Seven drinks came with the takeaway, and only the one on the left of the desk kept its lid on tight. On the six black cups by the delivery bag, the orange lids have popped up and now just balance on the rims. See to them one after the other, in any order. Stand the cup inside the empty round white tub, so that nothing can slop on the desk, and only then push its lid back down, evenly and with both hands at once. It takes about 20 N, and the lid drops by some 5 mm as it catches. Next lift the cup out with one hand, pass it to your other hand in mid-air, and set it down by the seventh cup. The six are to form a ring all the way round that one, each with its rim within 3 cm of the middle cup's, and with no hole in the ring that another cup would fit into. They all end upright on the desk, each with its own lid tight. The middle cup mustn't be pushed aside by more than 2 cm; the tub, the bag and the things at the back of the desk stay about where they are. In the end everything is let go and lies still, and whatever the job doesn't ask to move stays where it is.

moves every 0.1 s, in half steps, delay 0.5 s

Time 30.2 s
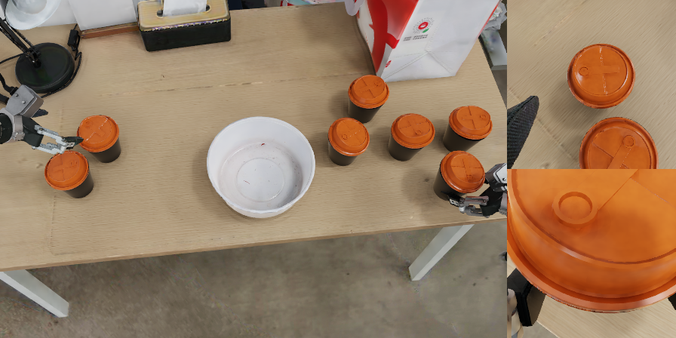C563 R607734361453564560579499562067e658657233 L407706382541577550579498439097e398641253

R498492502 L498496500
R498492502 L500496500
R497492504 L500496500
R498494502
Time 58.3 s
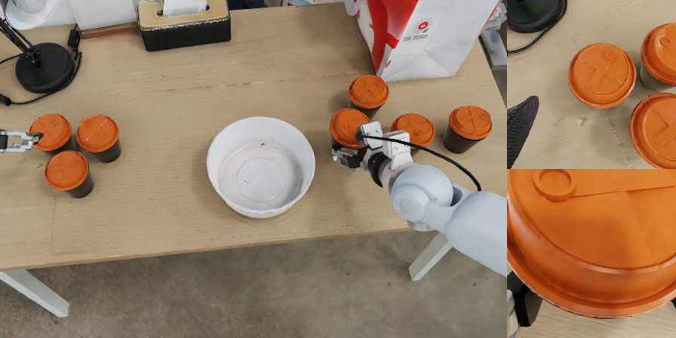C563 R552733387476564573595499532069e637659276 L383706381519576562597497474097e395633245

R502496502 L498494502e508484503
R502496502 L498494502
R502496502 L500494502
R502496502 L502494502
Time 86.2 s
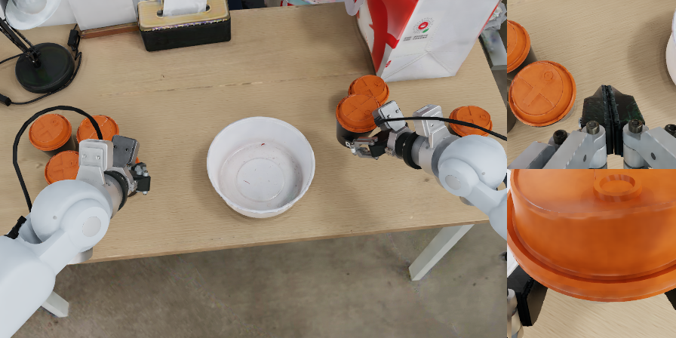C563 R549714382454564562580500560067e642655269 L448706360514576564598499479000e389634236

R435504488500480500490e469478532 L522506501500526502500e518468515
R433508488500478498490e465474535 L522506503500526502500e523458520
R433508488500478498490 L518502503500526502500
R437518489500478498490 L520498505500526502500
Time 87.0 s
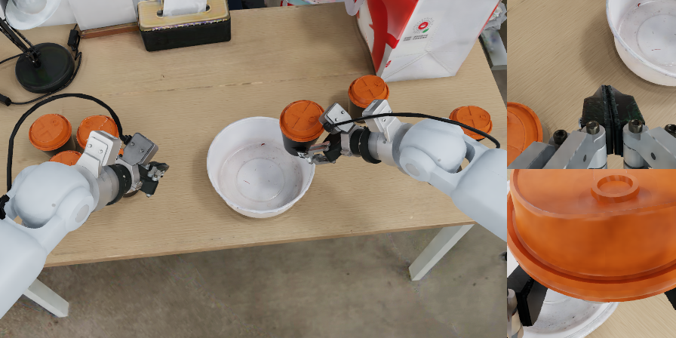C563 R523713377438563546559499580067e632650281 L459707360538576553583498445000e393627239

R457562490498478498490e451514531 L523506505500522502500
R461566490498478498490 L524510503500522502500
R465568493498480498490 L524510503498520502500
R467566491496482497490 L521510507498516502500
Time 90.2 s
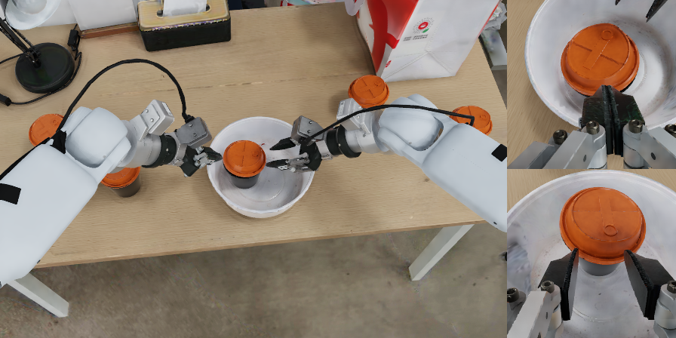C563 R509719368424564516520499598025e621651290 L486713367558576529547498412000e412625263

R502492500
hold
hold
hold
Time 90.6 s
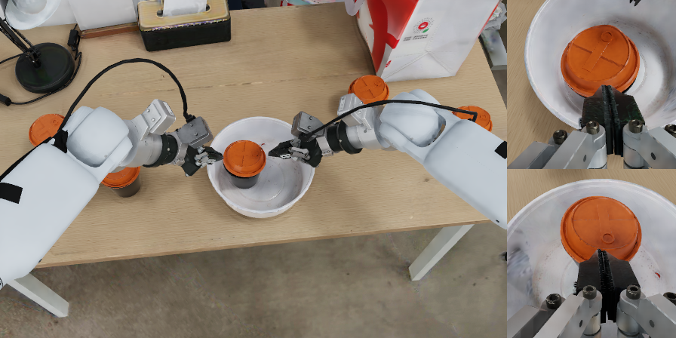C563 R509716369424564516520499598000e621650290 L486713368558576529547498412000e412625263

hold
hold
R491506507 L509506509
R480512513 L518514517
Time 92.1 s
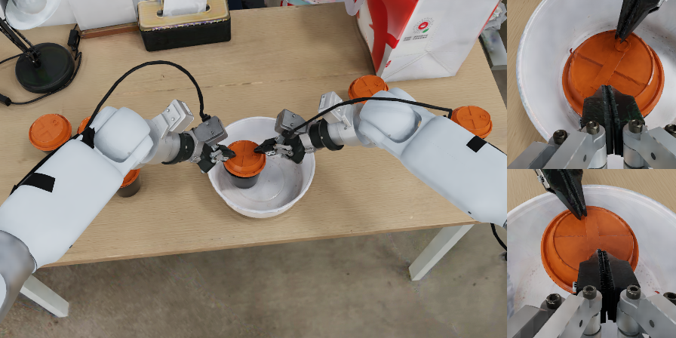C563 R501722373424563516520499598000e613653294 L492723373559575529547498412000e418631270

R505526491 L496524487e492516499
R505524493 L496522487e492516499
R503516494 L497516490
R503516494 L497516490
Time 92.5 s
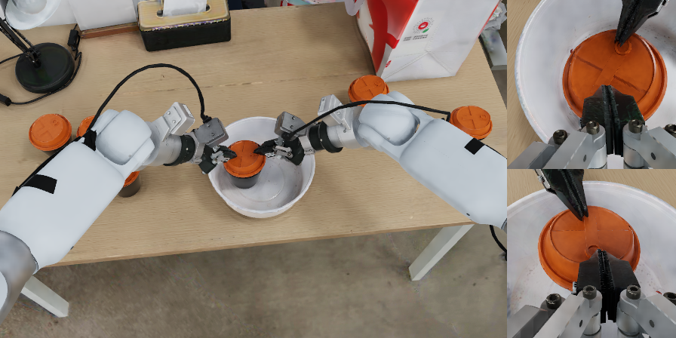C563 R501723373424562516520498598000e613654294 L492723374559575531547499412000e417632270

R503516494 L495516491
R500504498 L495506495
R498492502 L494494501
R506474499498500498540 L488476498498502502540
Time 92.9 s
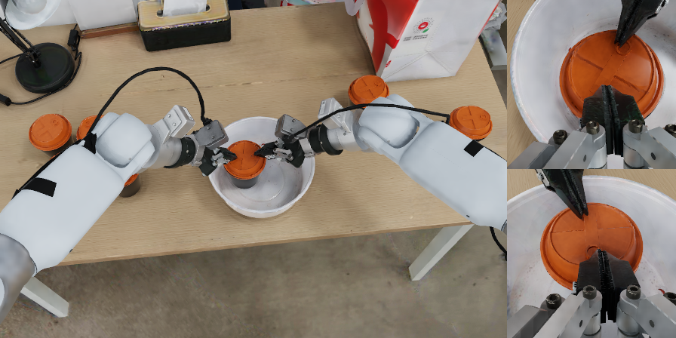C563 R501724373424563516520498598000e614654294 L492724373559575531547499412000e416633270

R513456496500500500540 L483460493500502502540
R527434492502500500540e533484481 L468438483502500500540
R540424486502500500540 L458426472502500500540
R532432490503500505540 L463440478502500500540
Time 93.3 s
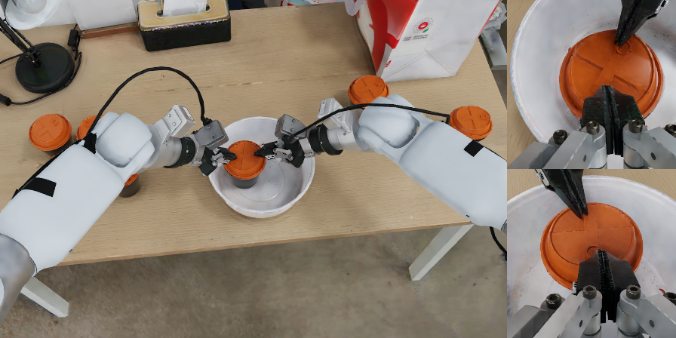C563 R501724373424563516520499598000e614654294 L492724373559575530547498412000e416632269

R521450495504500503540 L476456486502500500540e474488470
R507472497502500502530 L489478492502500500530e482500483
R500482502502500502517 L498484500503500496517
R498488502502500500507 L502490502502500498507
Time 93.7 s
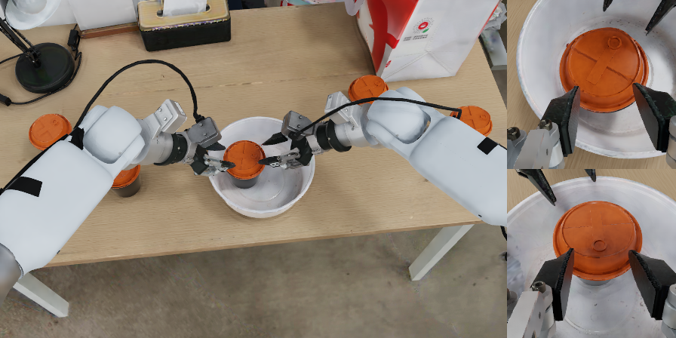C563 R506718370426565515520500598046e617652292 L488718370558576528546497412045e414629267

R498488502 L502492502
R497488504 L502492502
R497488506 L502492502
R497490504 L500494502
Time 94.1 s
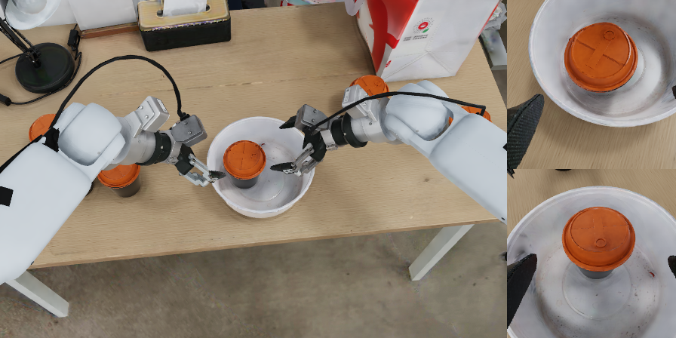C563 R510712369425564516520500598097e622649289 L483711367558576529547498412096e409626261

R498492502 L500494502
L500496500
hold
hold
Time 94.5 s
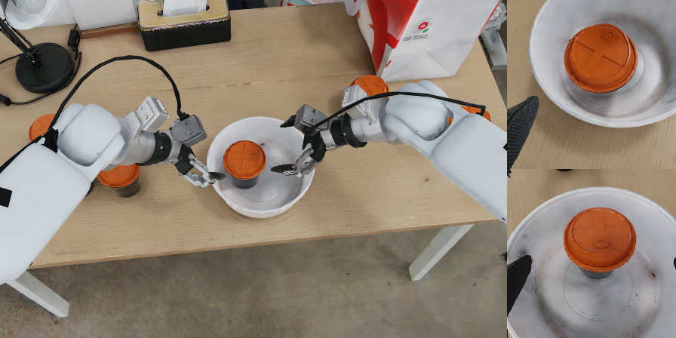C563 R510711369425564516520499598098e622649289 L483711367558576529547498412097e409626261

hold
hold
R498514502500500502495
R494526501498500502495
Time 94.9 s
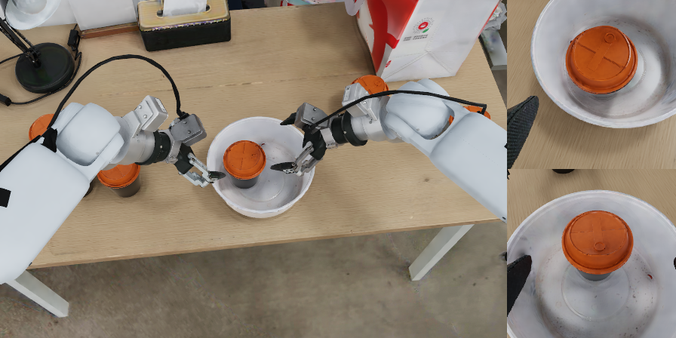C563 R510710369425564516520499598098e622649289 L483710367558576529547498412097e409626261

R490554501498500500494
R486568500498500500494
R488582498496500497494
R488582500498500498495
R484578500
R482578499
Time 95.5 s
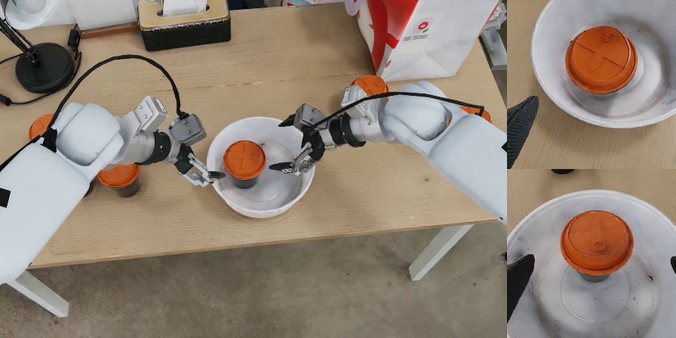C563 R509712370424563516520499598094e621651289 L483710367558576529547498412097e409626261

R473570502
R465562503e465544515 Le508490503
R461550502e463540515 Le508490503
R459542502
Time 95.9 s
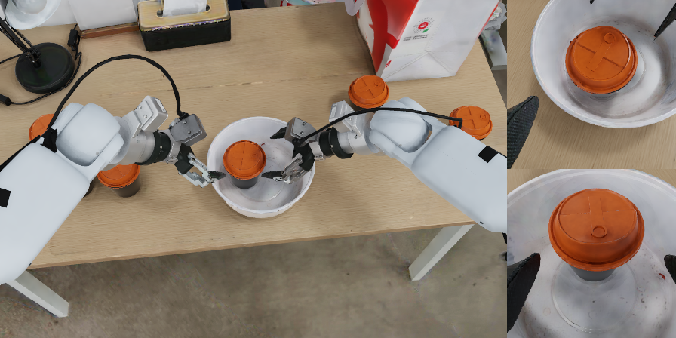C563 R505727371424563517520498598087e617657292 L483710367558576529547498412097e409626261

R469530504
R477524503
R490514503498500500495
R498508500498500500495
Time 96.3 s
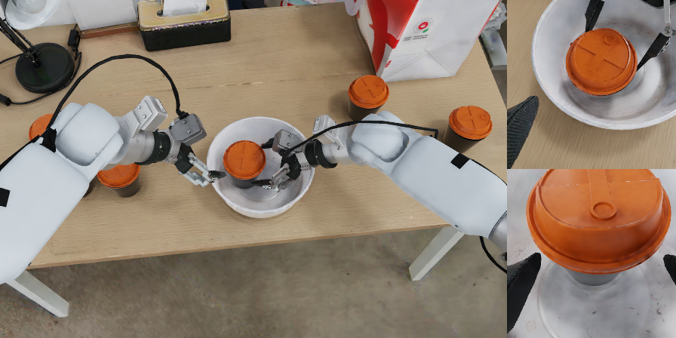C563 R500738372425564516520499598086e612662295 L484710367559576529547498412097e409625261

R502504498500500500494
R505504497500500500494
R505504497498500500494
R504506499498500500494
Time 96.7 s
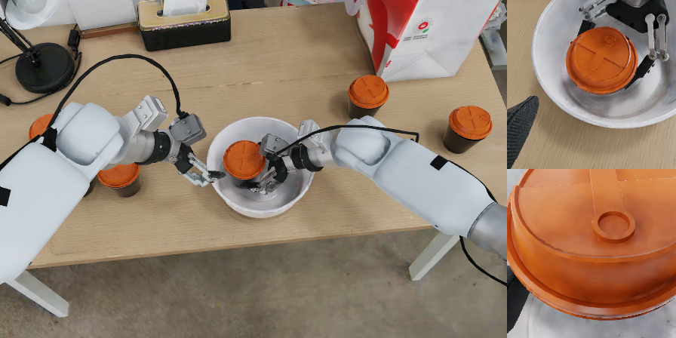C563 R494743373425564516520499598085e607666297 L483710367558576529547498412097e410625261

R504496499500500500494 L500496500500502500500
R502486498500500500494 L500492498500504500500
R502458500500494500494 L499480494500510500500
R500434502500488500494 L499470490500516500500
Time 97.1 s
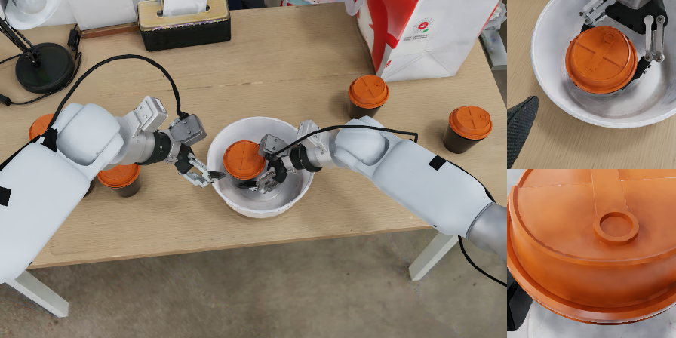C563 R494743373425564516520499598077e607666297 L483710367558576529547498412097e410625261

R502416502502480500494 L497458490500520500500
R501412496502474500494e480470509 L498454488500522502500
R503420482502474500494e489476506 L498450488502524502500
R501428468502476502495 L498450488502524500500
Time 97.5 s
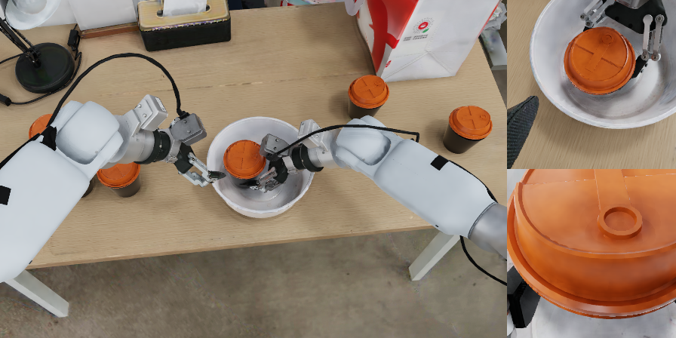C563 R495740371424564513518500598071e607664297 L484709366560576526543498410097e411624261

R502444458500478500507 L497458490500520500500
R504454456500482500500 L499464492500516500500
R507474469502488500500 L501476496502510500500
R507488483500494500500 L500486500502506500500
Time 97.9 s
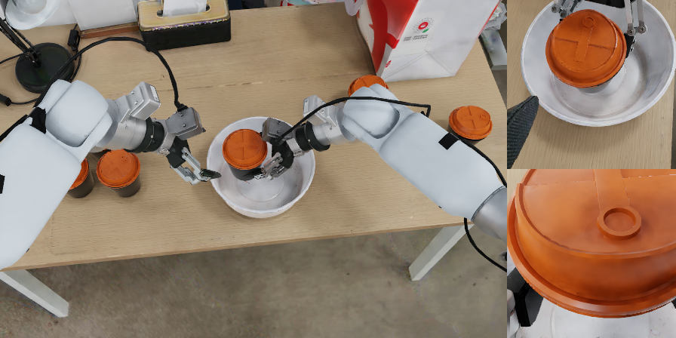C563 R495725370423564502503500600068e605659298 L484701362563576517530497405097e413622262

R504494486500496500500 L500492498
R503496492 L500494500
R503498496
hold
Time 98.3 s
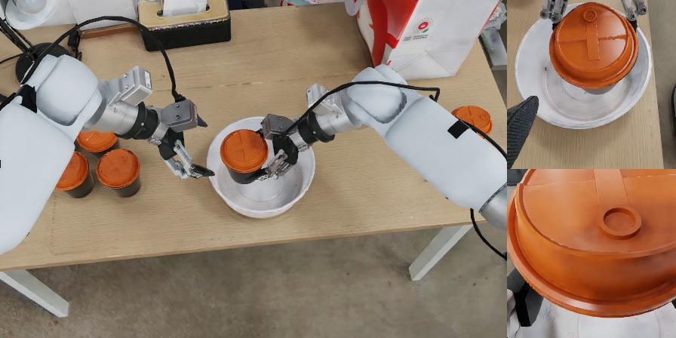C563 R495715362423563491488500599068e605654298 L484693360564576509516498401097e415620263

hold
hold
hold
hold
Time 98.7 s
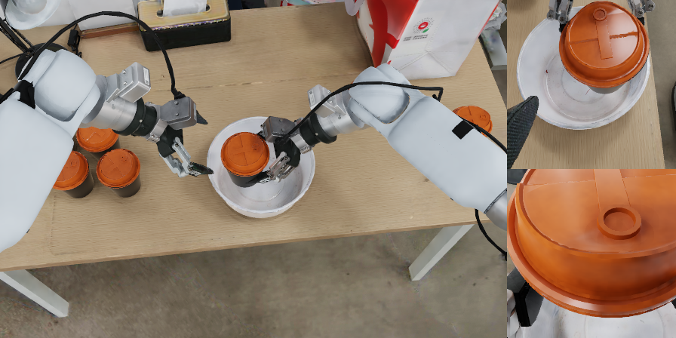C563 R496713359423563489486499599068e607653297 L484692359565576508514498401097e416620264

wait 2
R502502500500498500490 L508510499
L516520500
L532538503
L542554502
L547550499496502499500
L545538498
L542524504
L538516504
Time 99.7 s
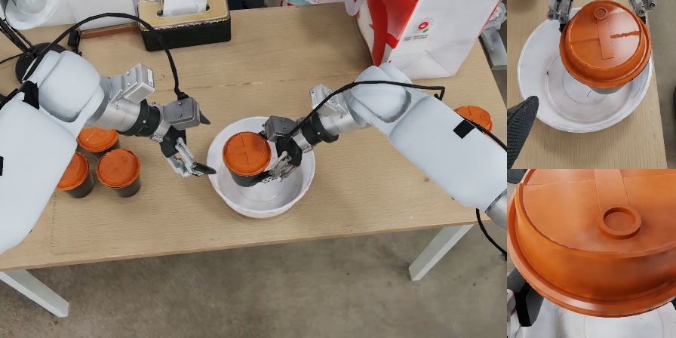C563 R496713360423563489485499599068e607653297 L487694360564576509514499401097e417621265

L534510503
L530508502
L518506501500500500460e501512506
L506504499500500500460e496512501
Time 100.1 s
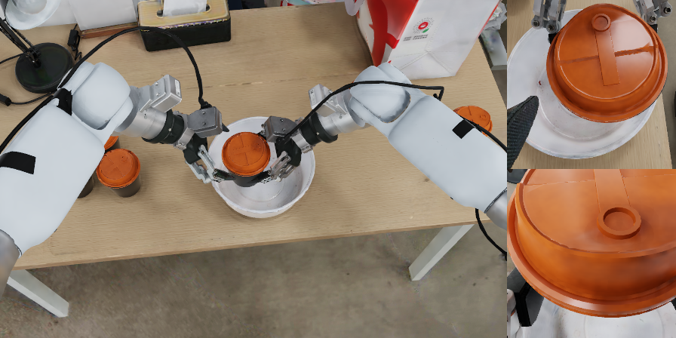C563 R496713360423563489485499599068e607653297 L496701361564576507514498401097e420623269

L502504498500500500460
L500504500500500500460
L500504500500500500460
L500504500500500500460
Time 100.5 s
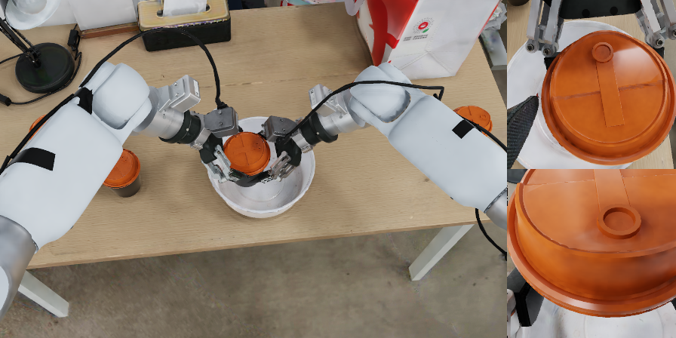C563 R496713360423563489485499599068e607653298 L501702362564576507513498401087e422624270

R498500500498500500531
R498500500498500500531
R500500500500500500523
R502500500500502500507
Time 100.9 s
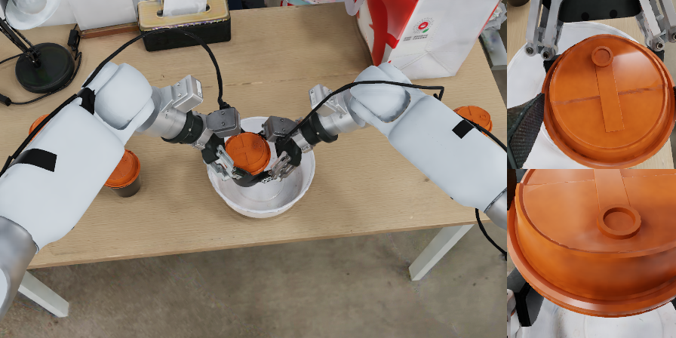C563 R496713360423563489485499599068e606653298 L501702361564576507513498401086e422624270

hold
hold
hold
hold
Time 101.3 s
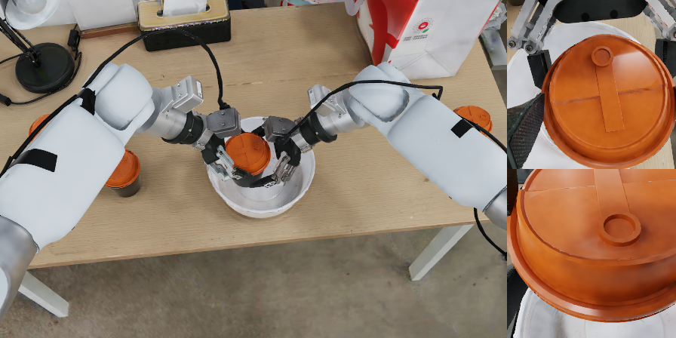C563 R496713359423563488485500599094e606653298 L501703362564576507513498401086e422625271

R506494501 L488500498
R510490501 L476500497
R522480503 L453500493
R529470506 L434498492500496500490
R537466509 L426496497500492500490
R539466512 L426494497500490500490
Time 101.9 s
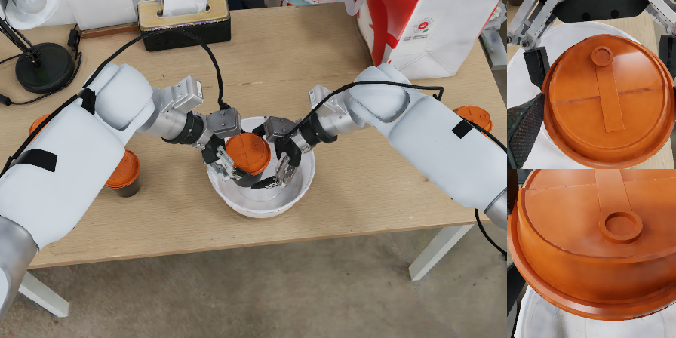C563 R496713359423563489485500599098e607653297 L501703361564576507513498401086e421625270

R540470514502504498500 L425494499500488500490e456514467
R540474516502506498500 L425494499500486500490e454516467
R542482516502508500500 L431494500500486498490
R544490519500510500500 L430498498500486498490
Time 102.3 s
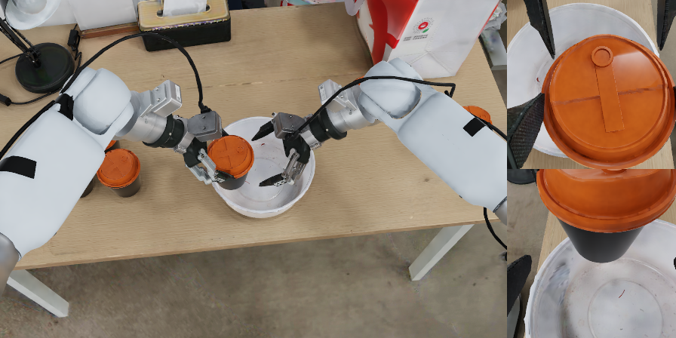C563 R501710360423563488485500599098e609652296 L491703360564576508515498401086e417625267

R543496522500514500500 L427496501500486500490
R539498524502514500500 L423496501500486500490
R539504522500516500500 L425494501500486500490
R539506524500516500500e529516482 L423494501500484500490
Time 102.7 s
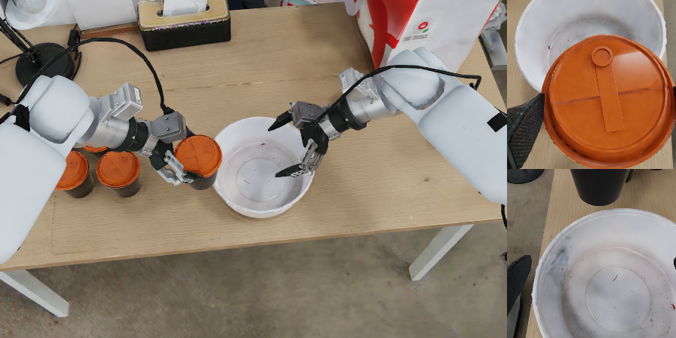C563 R509704362423564491488500599098e613649294 L477703360563576513523498403086e409627261

R539508522500516500500e527520482 L425494501500486500490e470518469
R537508522500516502500 L425494501500486500490e472520472
R537510522500516500500 L429494502500486498490
R539510524500516500500 L427498500500486498490
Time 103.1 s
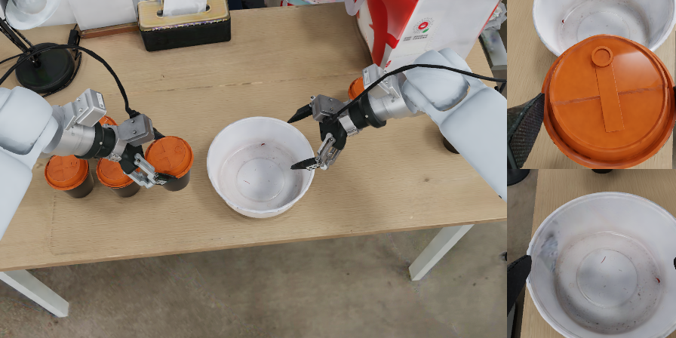C563 R517704367423564499498500600098e619650291 L462703360562576519532498405086e403628255

R537508524500516500500 L425498499500486500490
R539510524500518500500 L423498499500484500490
R537508522500516500500 L425494499500484500490
R537510522500516500500 L425494499500486500490
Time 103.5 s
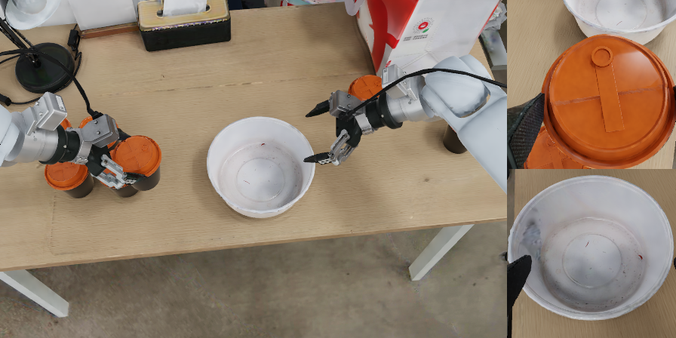C563 R525706371423564508510500600098e624652287 L447702361559576525541498409086e398631250

R537508524500516500500 L425494501500486500490e484518484
R537510522500516500500 L425494501500486500490e486520484
R539510524500516500500 L429496500500486498490
R539510522500516500500 L427498500500486498490
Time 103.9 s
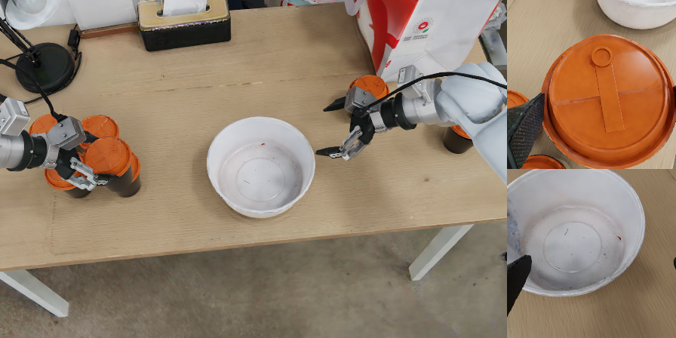C563 R534708377425564518523500597098e629653284 L431703361556576532551498414086e394633245

R539508524500518500500 L425498499500486500490
R537508522500516500500 L425500499500486500490
R537510522500516500500 L428500498500486500490
R537510524500516500500 L426502497498484500490
